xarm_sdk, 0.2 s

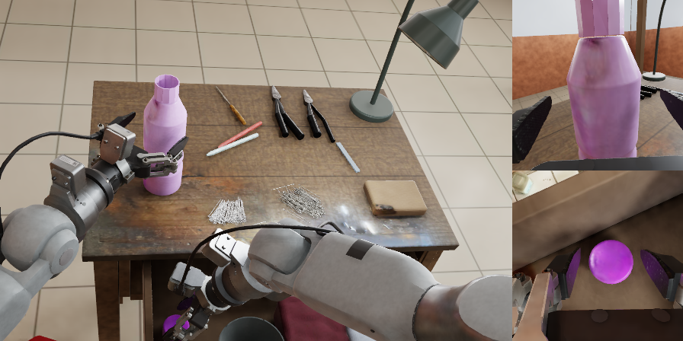R 543 111 -102, 4 47 -88, 99 -10 -1, 63. L 753 206 150, 96 -29 0, -29 -96 1, 100. Camera -3 1 817, 72 3 -69, 18 -97 15
right.set_servo_cartesian([543.1, 111.4, -101.6, -179.5, -28.1, 83.9])
right.set_gripper_position(535)
left.set_servo_cartesian([752.7, 205.8, 150.3, 104.2, -89.6, 58.8])
left.set_gripper_position(850)

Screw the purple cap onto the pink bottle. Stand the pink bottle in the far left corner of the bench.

right.set_servo_cartesian([542.7, 110.3, -111.2, -179.6, -28.0, 83.9])
right.set_gripper_position(532)
left.set_servo_cartesian([758.2, 203.9, 150.5, 128.2, -89.6, 34.8])
